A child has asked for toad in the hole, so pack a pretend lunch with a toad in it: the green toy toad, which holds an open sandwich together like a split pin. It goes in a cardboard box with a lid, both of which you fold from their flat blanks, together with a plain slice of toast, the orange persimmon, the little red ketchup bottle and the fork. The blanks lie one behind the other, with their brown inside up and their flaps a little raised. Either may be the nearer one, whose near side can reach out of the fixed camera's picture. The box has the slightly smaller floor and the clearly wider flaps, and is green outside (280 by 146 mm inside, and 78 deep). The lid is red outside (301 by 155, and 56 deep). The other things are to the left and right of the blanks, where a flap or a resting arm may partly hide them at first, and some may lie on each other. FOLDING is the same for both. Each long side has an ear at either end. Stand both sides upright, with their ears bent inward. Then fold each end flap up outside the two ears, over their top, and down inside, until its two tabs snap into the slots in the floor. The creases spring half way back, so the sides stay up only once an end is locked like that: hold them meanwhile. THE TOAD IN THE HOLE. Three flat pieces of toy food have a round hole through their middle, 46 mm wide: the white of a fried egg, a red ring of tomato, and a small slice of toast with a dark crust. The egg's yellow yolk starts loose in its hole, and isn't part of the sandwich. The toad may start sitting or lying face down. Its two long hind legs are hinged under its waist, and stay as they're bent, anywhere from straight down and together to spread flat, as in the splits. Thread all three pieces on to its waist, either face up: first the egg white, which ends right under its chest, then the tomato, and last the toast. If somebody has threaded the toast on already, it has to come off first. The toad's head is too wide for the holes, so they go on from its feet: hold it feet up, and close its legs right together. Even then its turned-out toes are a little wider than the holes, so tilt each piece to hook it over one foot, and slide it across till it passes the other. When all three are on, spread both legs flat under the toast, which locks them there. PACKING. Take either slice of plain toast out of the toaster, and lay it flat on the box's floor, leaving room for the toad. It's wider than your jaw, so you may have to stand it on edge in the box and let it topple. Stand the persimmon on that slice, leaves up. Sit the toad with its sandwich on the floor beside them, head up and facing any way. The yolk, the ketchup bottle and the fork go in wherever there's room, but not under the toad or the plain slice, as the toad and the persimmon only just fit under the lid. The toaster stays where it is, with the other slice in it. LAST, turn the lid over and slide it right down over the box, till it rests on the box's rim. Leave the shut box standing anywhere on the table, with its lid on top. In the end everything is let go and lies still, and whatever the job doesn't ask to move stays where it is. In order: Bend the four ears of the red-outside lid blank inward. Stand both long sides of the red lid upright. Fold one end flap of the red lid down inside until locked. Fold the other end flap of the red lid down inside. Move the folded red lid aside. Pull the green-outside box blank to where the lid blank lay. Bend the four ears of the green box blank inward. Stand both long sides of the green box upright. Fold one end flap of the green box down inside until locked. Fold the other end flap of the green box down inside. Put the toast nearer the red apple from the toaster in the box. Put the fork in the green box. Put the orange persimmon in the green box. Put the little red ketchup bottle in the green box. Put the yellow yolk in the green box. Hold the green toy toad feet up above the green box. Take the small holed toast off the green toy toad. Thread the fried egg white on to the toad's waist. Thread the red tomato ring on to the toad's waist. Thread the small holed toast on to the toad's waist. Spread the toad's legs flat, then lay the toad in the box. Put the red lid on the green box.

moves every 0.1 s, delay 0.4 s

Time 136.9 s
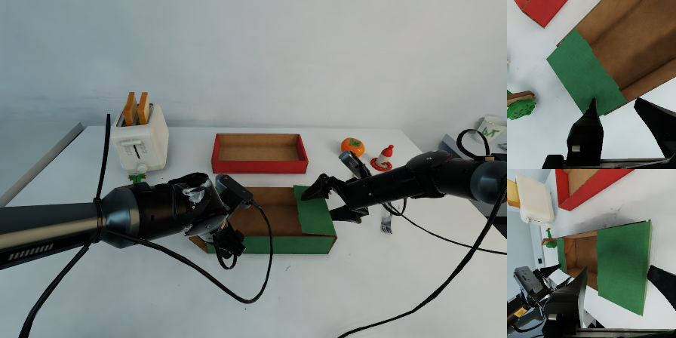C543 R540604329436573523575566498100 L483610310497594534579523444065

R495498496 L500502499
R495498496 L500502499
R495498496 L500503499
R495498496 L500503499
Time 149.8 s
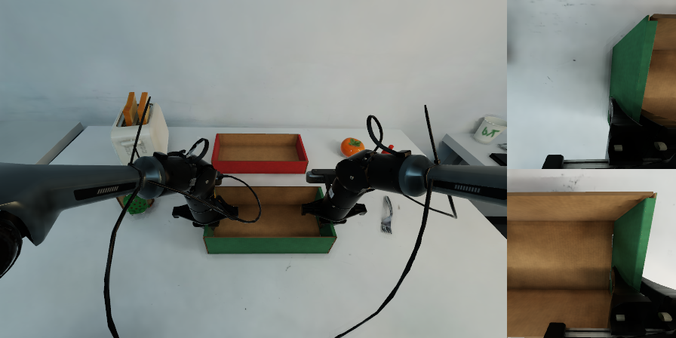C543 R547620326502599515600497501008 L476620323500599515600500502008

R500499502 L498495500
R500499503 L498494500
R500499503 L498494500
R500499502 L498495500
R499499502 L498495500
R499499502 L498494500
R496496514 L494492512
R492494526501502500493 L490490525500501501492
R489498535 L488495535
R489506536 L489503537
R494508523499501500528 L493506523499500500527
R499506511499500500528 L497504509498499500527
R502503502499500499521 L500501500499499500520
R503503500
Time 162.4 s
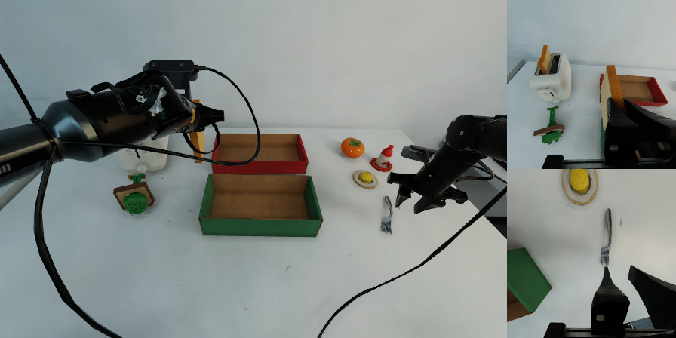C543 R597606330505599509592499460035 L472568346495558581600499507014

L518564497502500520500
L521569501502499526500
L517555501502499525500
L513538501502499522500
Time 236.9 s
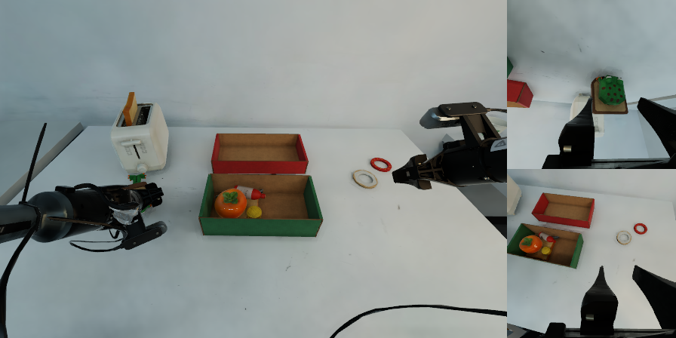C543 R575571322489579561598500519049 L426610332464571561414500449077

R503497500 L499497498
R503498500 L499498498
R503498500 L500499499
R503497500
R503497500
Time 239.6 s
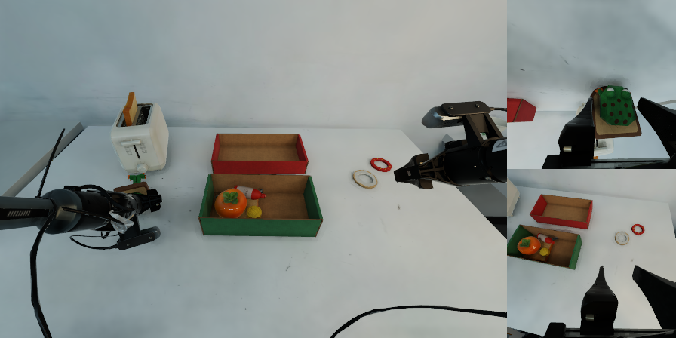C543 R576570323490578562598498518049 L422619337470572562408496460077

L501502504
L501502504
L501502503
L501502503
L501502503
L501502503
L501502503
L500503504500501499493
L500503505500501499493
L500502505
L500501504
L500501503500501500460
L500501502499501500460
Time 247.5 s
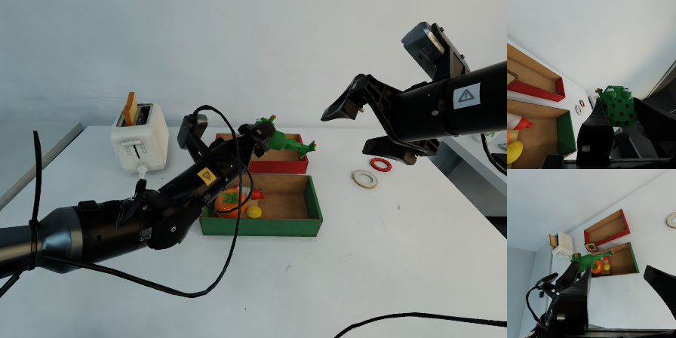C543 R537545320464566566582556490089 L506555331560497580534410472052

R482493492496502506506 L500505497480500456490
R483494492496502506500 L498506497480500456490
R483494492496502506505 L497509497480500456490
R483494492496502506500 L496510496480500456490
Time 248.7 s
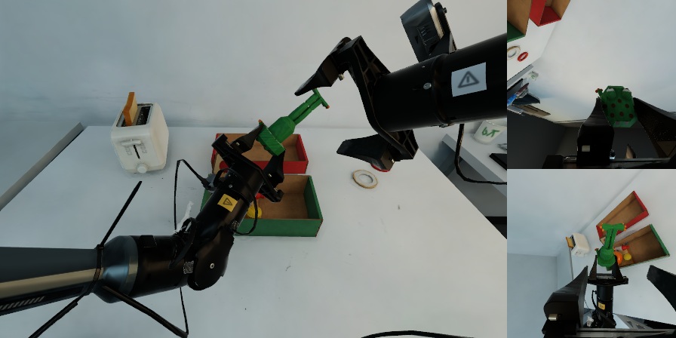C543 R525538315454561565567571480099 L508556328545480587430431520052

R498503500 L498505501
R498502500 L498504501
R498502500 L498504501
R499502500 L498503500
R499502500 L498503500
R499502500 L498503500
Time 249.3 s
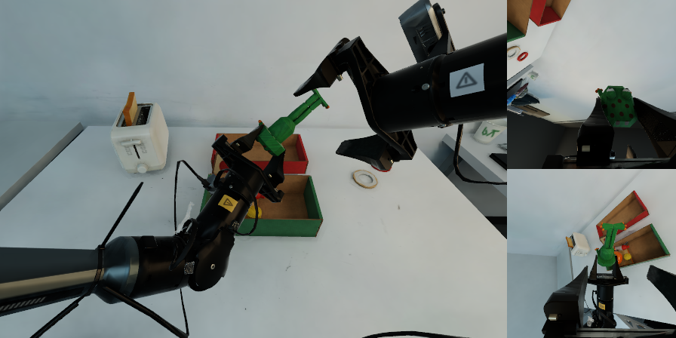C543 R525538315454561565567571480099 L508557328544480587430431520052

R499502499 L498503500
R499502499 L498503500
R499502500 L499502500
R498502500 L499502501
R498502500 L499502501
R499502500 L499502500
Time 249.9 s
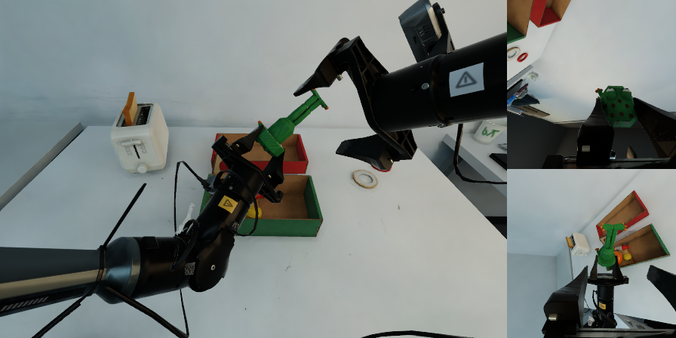C543 R525538315454561564568571480099 L508557328544480587430431519052

L499502500
L499502501
L499502501
L499502500
L499502500
L498502501
L498502500
L499502500
L499502500
R498512510501498496495 L480502512501494500490
R497525522502495493495 L461503524501488500490
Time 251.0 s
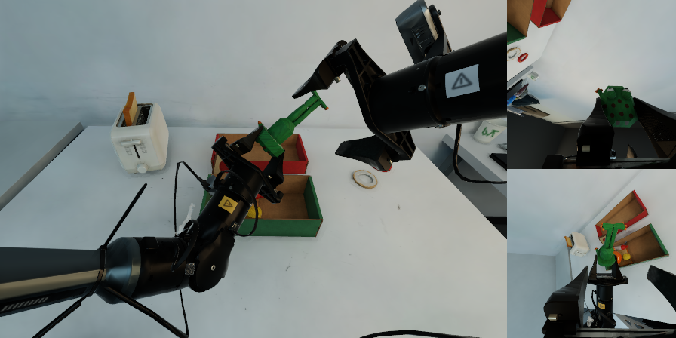C543 R525539315455562564569570480099 L508557328544480587430431520052

R495535530502493491490 L446504534501484500490
R494539535502492491492 L440502536501482500490
R494539535503492491490 L440500536501482500490
R495537535503492492492 L441500534501483500490
R483535544504492490490 L448499526502485500490
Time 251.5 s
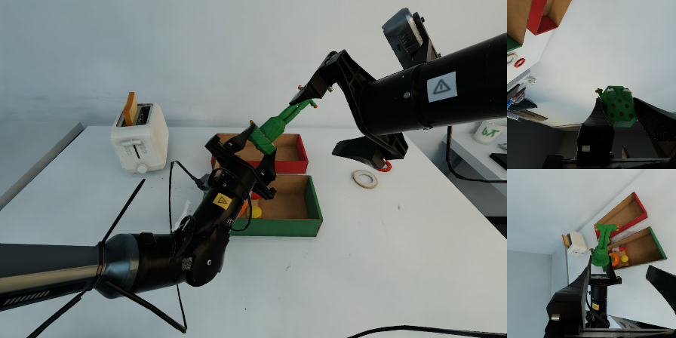C543 R524545320457565563574565484092 L499558334536481591429431514052

R470533553505491488490 L457499518501488500490
R462535558505490487490 L464499513501490500490
R462537559506490487490 L465499511501491500490
R463541555507490487490 L464499510501490500490
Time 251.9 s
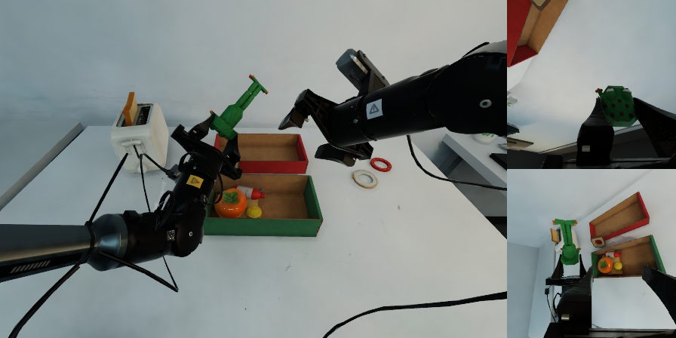C543 R521558331459569559583555493079 L480559345517481597428431499052

R464545552507490487490 L463500510501490500490
R466550547506489488490 L463499509501490501490
R466553544506489488490 L462499509501490501490
R468556539506488488490 L462499509501490501490
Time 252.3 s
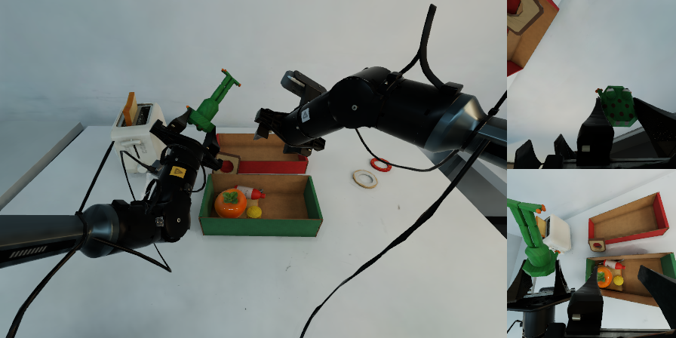C543 R508573350464574557591541504064 L469559349507480598428431492052

R470559536506488488490 L463499509501490500490
R480537523504492493490 L475499506501494500490
R489514512503496498493 L487499503501497500490
R495495505503499501500 L495500502
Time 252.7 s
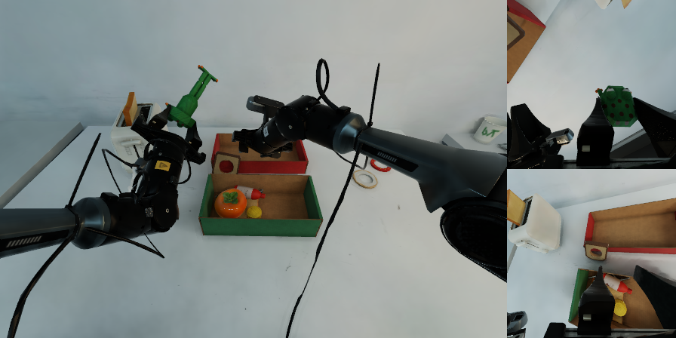C543 R498594364469577555595526517049 L458559352497480598429431484052

R497488504504499502500 L498500501
R497489503503500502500
R498490502503500502500
R498491502503500502500
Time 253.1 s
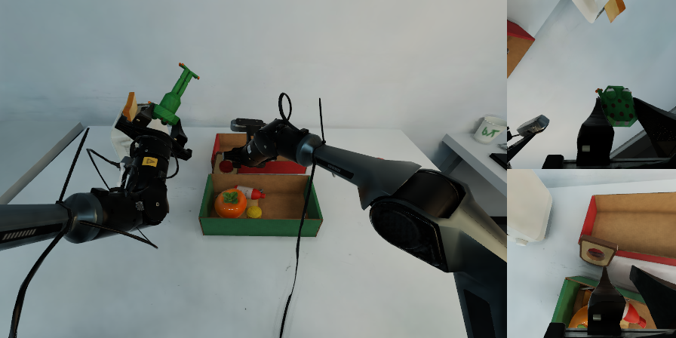C543 R493606369471579554595518524039 L451559353491480598430431480052

R498491502502500502500
R498491502502500502500
R498492501502500502500
R498492501
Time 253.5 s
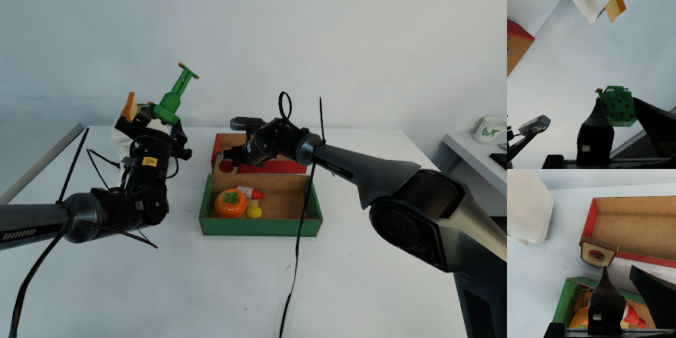C543 R493605369471579555595518525039 L451559353491480598430432480052

R498492501
R498492501
R498492501
R498492501
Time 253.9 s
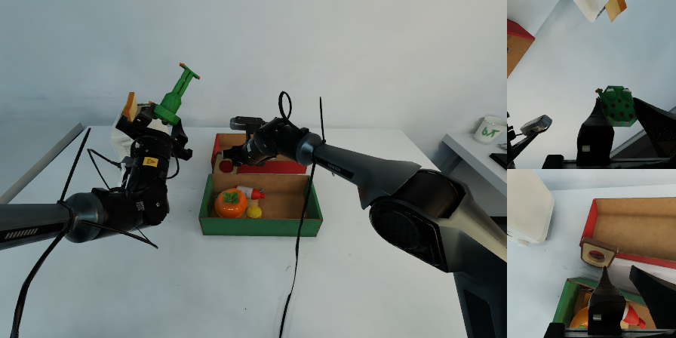C543 R493605370471578555595518525039 L452559353492480598430431480052

R498492501
R498493501
R498493501
R499495501
R500497500
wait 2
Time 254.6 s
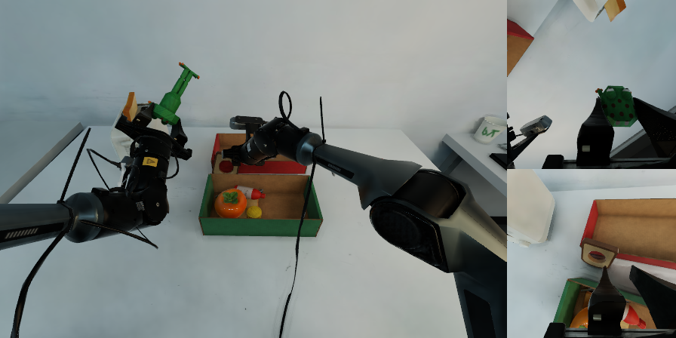C543 R493604370470578556595518525039 L451559353491479597430431479052

hold
hold
hold
hold
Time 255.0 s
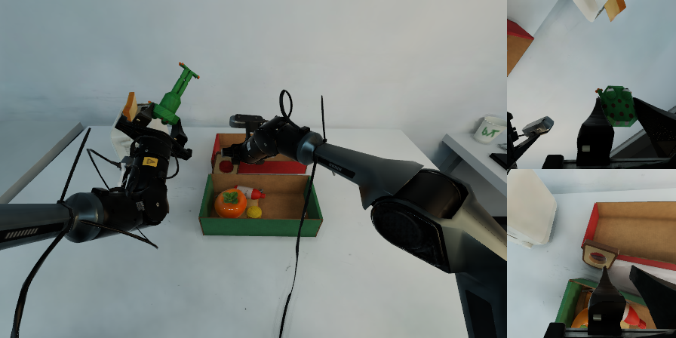C543 R492603370470577556595519525039 L451559353491479597430431479052

hold
hold
hold
hold
R497509504496502501495
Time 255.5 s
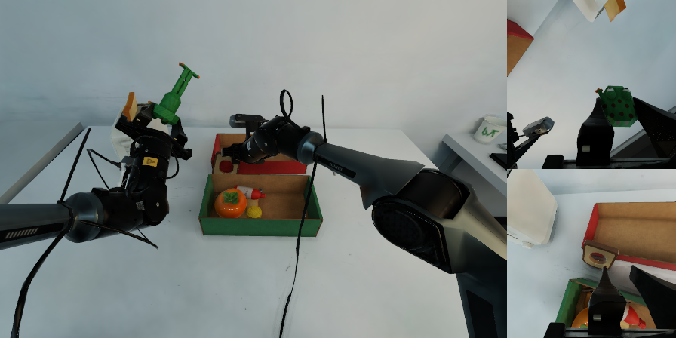C543 R493603370470577556595519525039 L451559353491479597430431479052

R495517507493503502495
R494523508490504502500
R495527505489503501500
R499525505490503500500
R502520505492503500500
R504514504494502499500
R503512504496501499500
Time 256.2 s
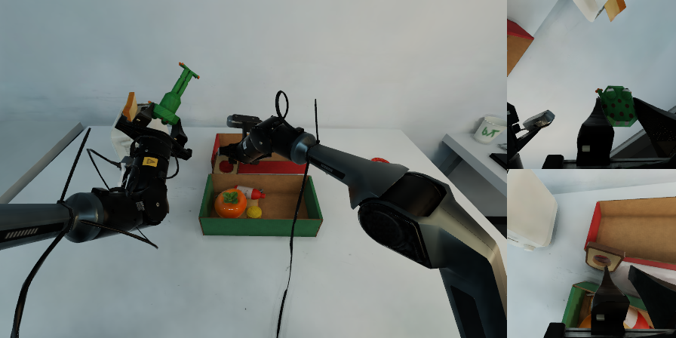C543 R488608372468580551595524521035 L451559353491479597430431479052

R503512504497501499500
R502514504497501499500
R502515504497501499500
R503514504497501499500
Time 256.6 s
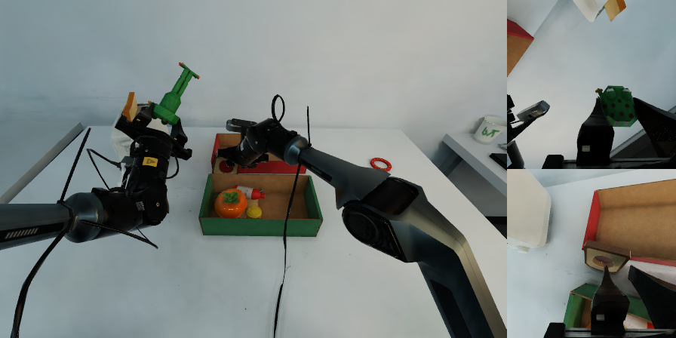C543 R488611373469582549595525519035 L451559353491479597430431479052

R503511503
R504508502
R505507501
R505506501
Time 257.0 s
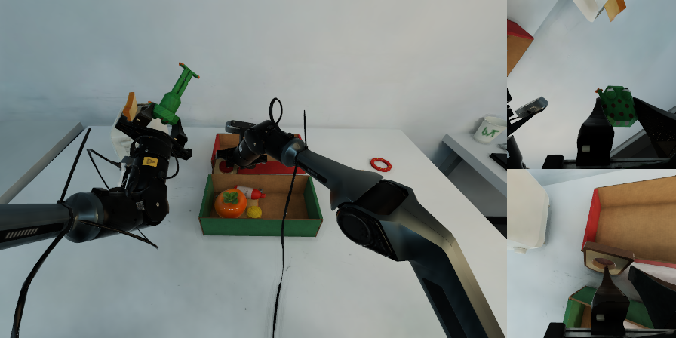C543 R487613374469582549595525519035 L451559353491479597430431479052

R505506501
R505506501
R505506501
R505507500
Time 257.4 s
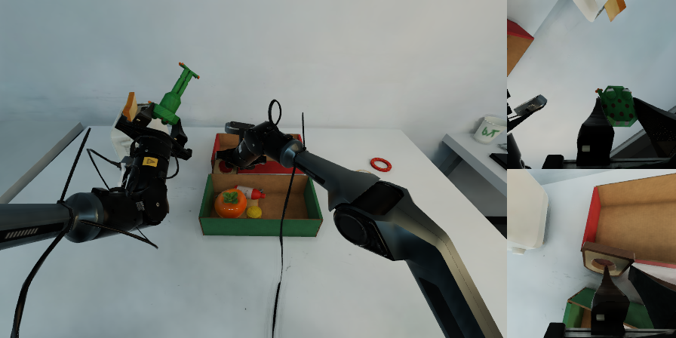C543 R487614375469582548595525519035 L451559353491479597430431479052

R505506500
R504505500
R503505500
R503505500
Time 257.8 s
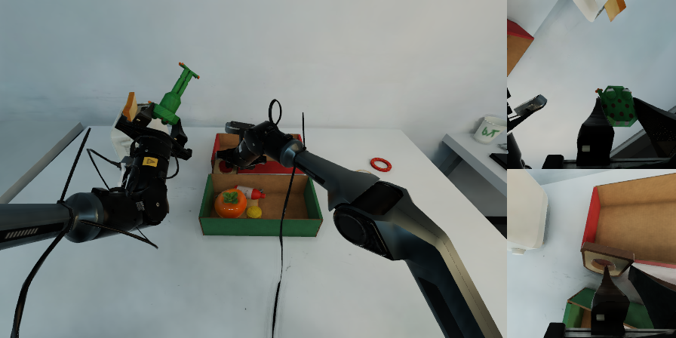C543 R487614375469582548595525518035 L451559353491479597430431479052

R504505500
R503505500
R503505500
R503505500
R503505500
R503505500
R503505500
R506507500
R509509501
R507511503
R502508505
R498505506
R496506507
R496507507
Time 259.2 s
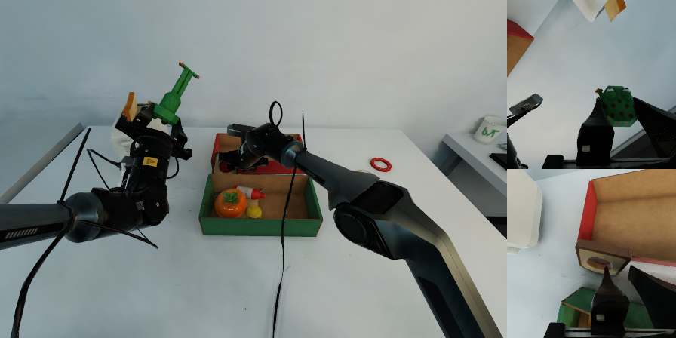C543 R489617374471584546596524517035 L451559353491479597430431479052

R497507506
R498507505
R499505504
R500503503
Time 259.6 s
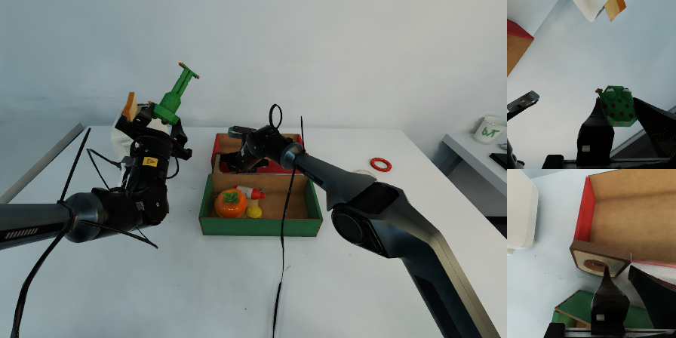C543 R488619376470583547595524517035 L451559353491479597430431479052

R501502502
hold
hold
hold
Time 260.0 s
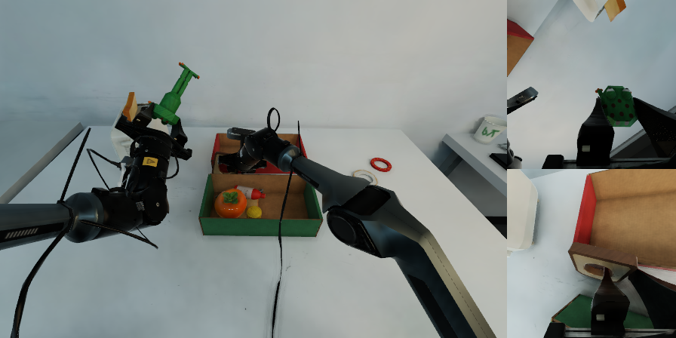C543 R488621377470583547595525517035 L451559353491479597430431479052

hold
hold
hold
hold
hold
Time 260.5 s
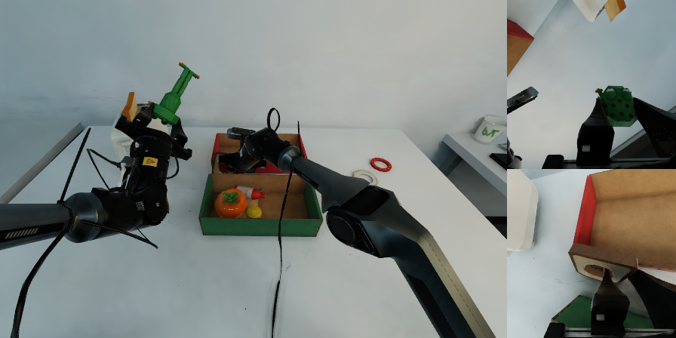C543 R488621377470583547595525517035 L451559353491479597430431479052

hold
R500500500500500500495
R500500500500500500495
R500500500500500500490
R500499500500500500490
R500499500500500500490
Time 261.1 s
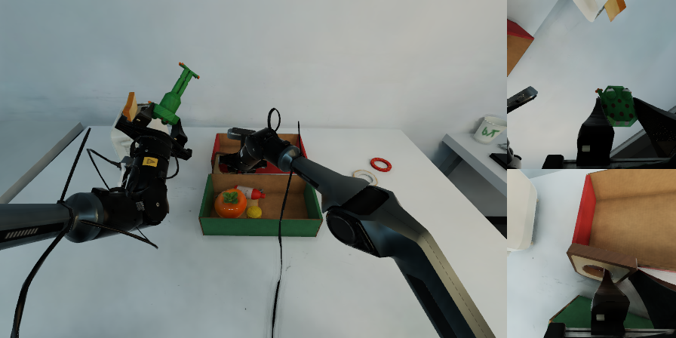C543 R488621377470583547595525517032 L451559353491479597430431479052

R500500500500500500490
R500500500500500500495
R500499500500500500495
R502488497500500500495
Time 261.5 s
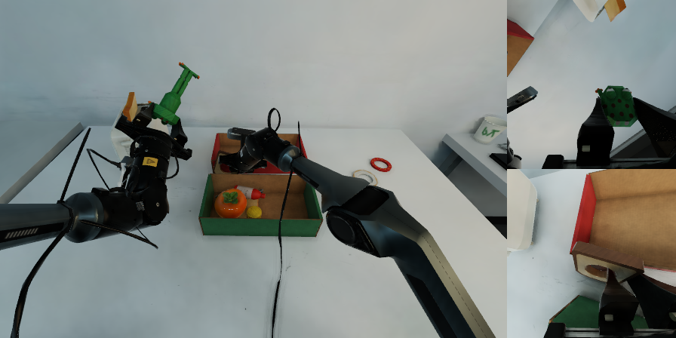C543 R488621377470583547595524517023 L451559353491479597430431479052

R504477494501500500505
R510465492
R514456491
R518454491
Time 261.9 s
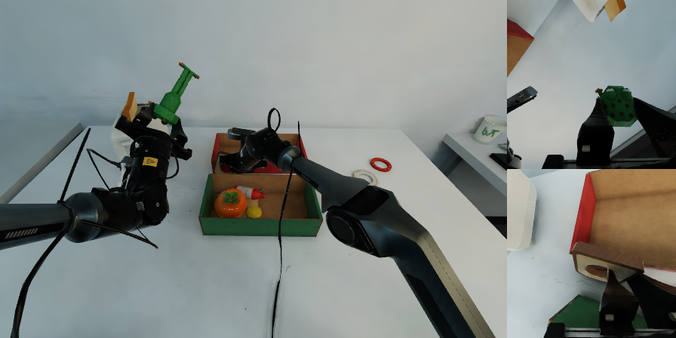C543 R488621377470584546595524517023 L451559353491479597430431479052

R520455491
R514470493
R507484495
R502496496
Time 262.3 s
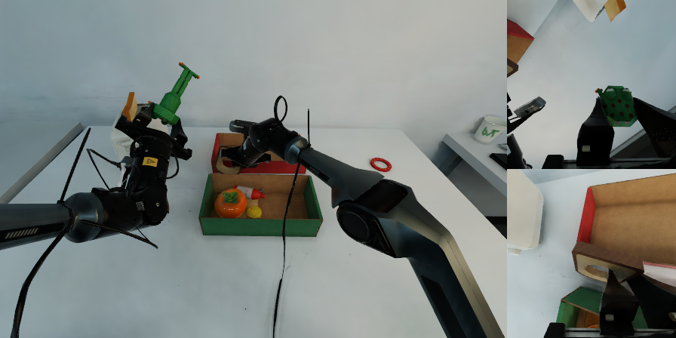C543 R493608375470583547595524518023 L451559353491479597430431479052

R501500497
R501499497
R500497498
R500497498
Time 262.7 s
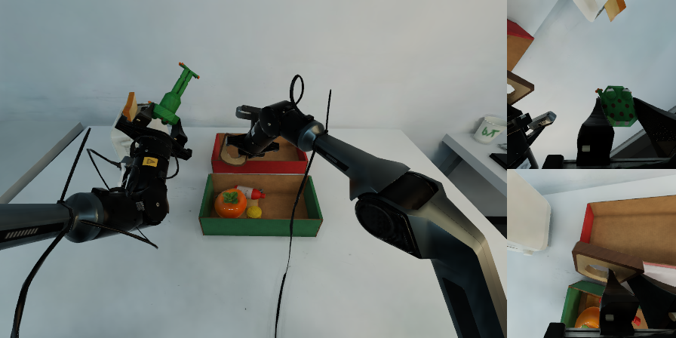C543 R495602374470583548595524518023 L451559353491479597430431479052

R500496498
R500496498
R500497498
R500496499
R500496499
R500495499
R499495499
R518498501493511508500
R537501503486522515500
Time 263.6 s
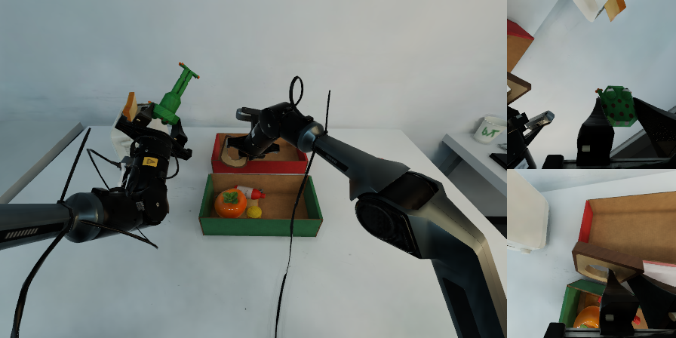C543 R495603373471583547596524517023 L451559353491479597430431479052

R551502504482532521500
R556501505481537523500
R553500503482538523500
R549498500483538524500
R548498497484538524500
R547498496485538523500
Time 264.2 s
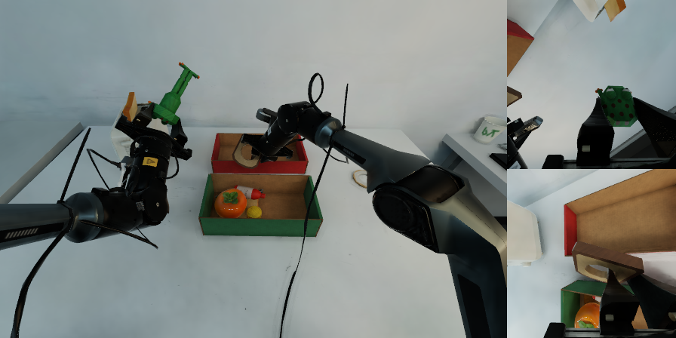C543 R510605374469587539591539485023 L451559353491479597430431479052

R547497495485538523500
R547497493485539523500
R546497491486540523500
R545498490486540522500
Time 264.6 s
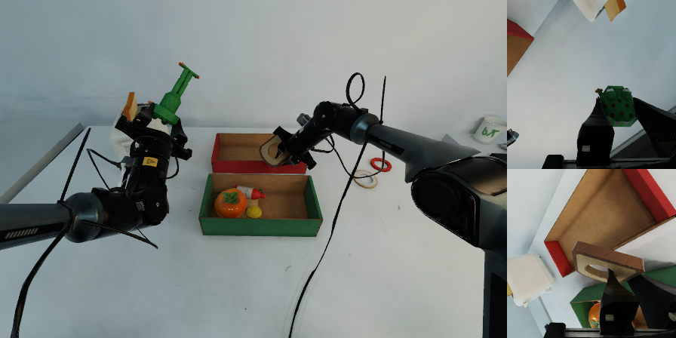C543 R528607373465587535564550441023 L451559353491479597430431479052

R544498488486540522500
R544498487486540522500
R543499485487540522500
R542499484487540522500
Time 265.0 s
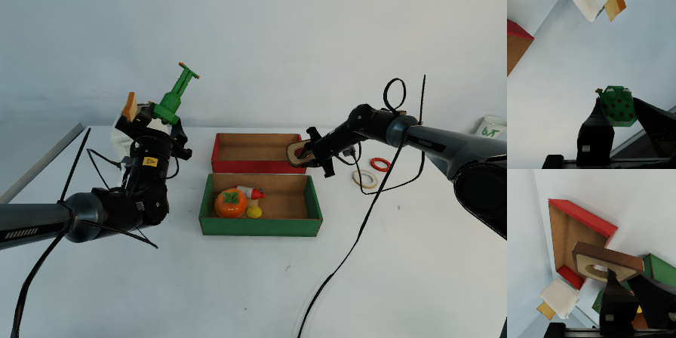C543 R544607370460584536520546414023 L451559353491479597430431479052

R528522489492528515500
R514543495496516508500
R504550500499506503500
R501549500
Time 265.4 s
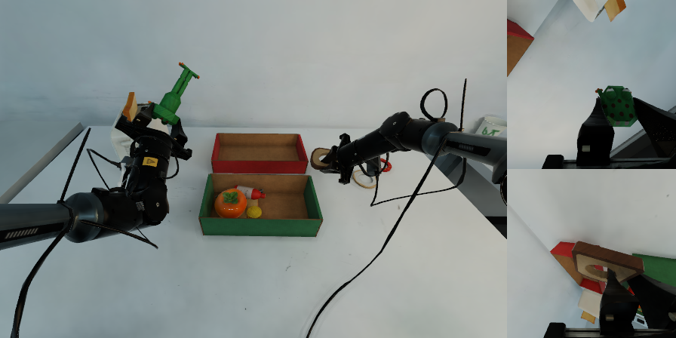C543 R560609364458581541467528410023 L451559353491479597430431479052

R501536500
R501526500
R501517500
R501513499
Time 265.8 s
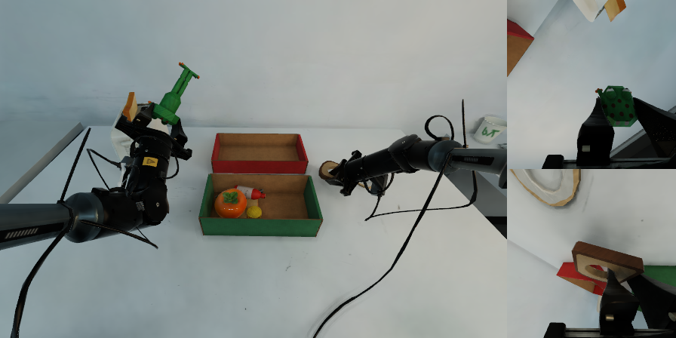C543 R562623363457580543457524413023 L451559353491479597430431479052

R501510498
R501507497
R501506497499501499514
R501506496499501499512
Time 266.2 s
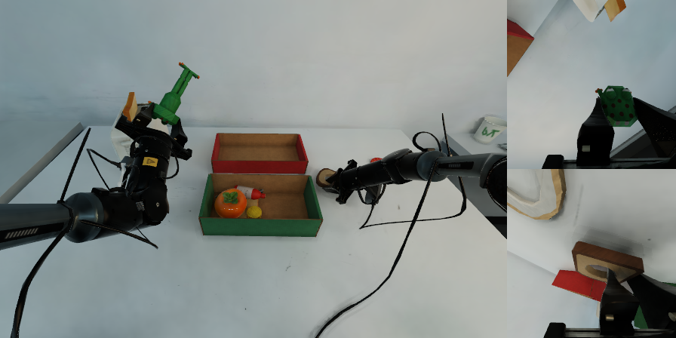C543 R562627364457579544457525413023 L451559353491479597430431479052

R501507496499501499507
R500508494
R500508494
R500508494
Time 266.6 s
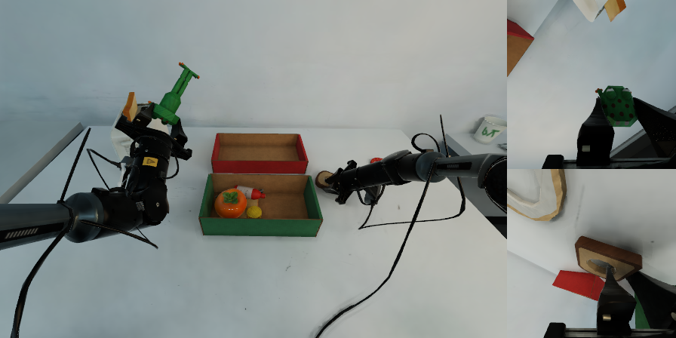C543 R563627364458579545457526414034 L451559353491479597430431479052

R500508494
R500508494
R500507494
R500507495
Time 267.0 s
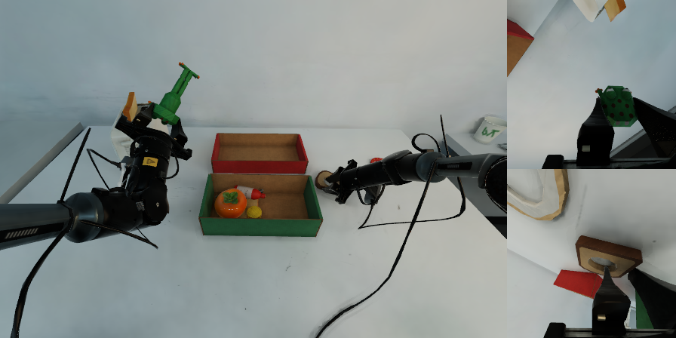C543 R563627364458579545456526414034 L451559353491479597430431479052

R499507495
R499507496
R500507496
R500506496
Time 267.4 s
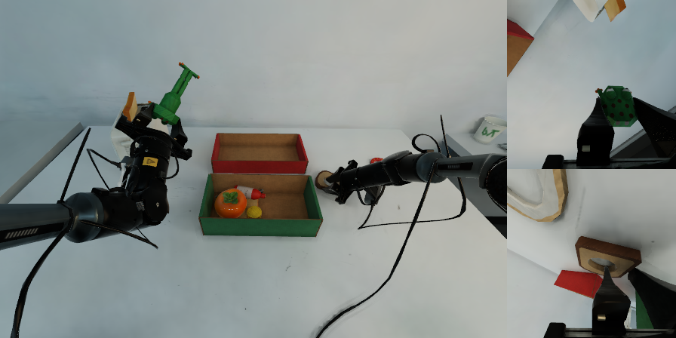C543 R563627364458579546456526414034 L451559353491479597430431479052

R499506496
R499507495
R500506496
R500506496
R500506496
R503498490
R507490484
R508482485 L516500497500504500490
R508474491 L531499493500508500490
R505467496 L543499490500511500490
R503465498 L548499488500512500490
R507471504509489495508 L541499487500511501490
